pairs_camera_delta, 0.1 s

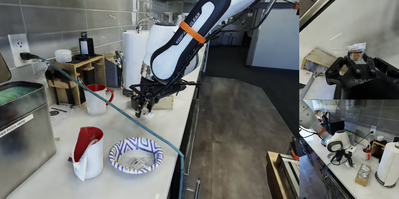R -25 52 774, -21 81 55, -72 25 -64, 53. Camera 397, 3 -92 -40

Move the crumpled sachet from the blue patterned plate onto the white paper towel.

position x=-2 y=+15 z=+10 rotation rx=+1.3 ry=-0.8 rz=+0.9 grip=-40
